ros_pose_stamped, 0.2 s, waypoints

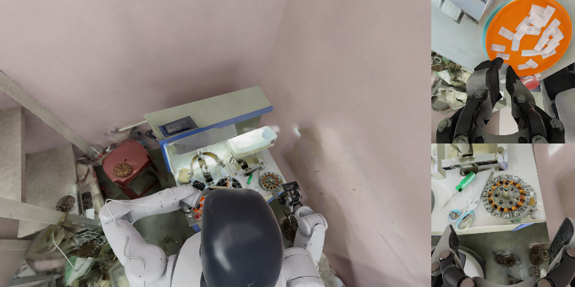R 352 -346 153, 78 21 -59, 27 -96 1, 121. L 281 151 41, -1 0 -100, -43 -90 0, 3. Camera 71 47 1184, 48 -1 -88, 1 -100 2
right_pose: {position: {x: 0.3520, y: -0.3457, z: 0.1530}, orientation: {x: -0.884, y: -0.123, z: -0.447, w: 0.056}}
right_gripper: {position: 0.1206}
left_pose: {position: {x: 0.2811, y: 0.1510, z: 0.0413}, orientation: {x: 0.975, y: -0.220, z: -0.004, w: 0.001}}
left_gripper: {position: 0.0032}

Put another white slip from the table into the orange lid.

left_pose: {position: {x: 0.2851, y: 0.1311, z: 0.0310}, orientation: {x: 0.973, y: -0.232, z: 0.000, w: 0.000}}
left_gripper: {position: 0.0000}
